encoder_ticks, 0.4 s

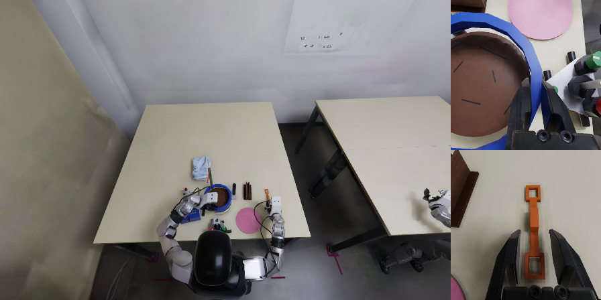R joints -15 -34 -17 3 22 42 19, 351 -290 29, 87 4 -49, 3 -100 -1, 30. L joints -62 48 -36 -5 -22 45 -72, 282 23 116, -3 -68 -73, -100 4 0, 12. Camera -65 -41 1072, 62 1 -79, 0 -100 -2
1872,1666,1857,2081,2297,2524,2263,30,1346,2596,1633,1989,1798,2562,1227,12

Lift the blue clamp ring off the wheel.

1872,1666,1857,2081,2297,2524,2263,30,1395,2666,1710,1805,1725,2670,1248,0
